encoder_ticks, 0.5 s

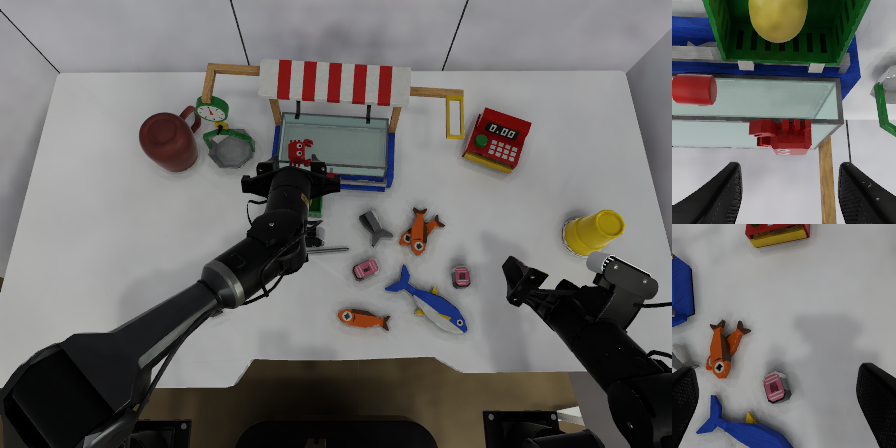R joints 6 45 -33 -1 37 33, 238 -283 168, 70 8 -71, -27 -89 -37, 90. L joints -43 107 -77 65 38 93, 438 61 126, 79 -1 -62, 1 100 0, 53. Camera 127 2 757, 31 -1 -95, -2 -100 0
2119,2557,1667,2032,2473,2426,90,1555,3270,1173,2786,2479,3107,53

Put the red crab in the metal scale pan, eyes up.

2119,2557,1667,2032,2473,2426,89,1568,3295,1154,2802,2466,3096,54
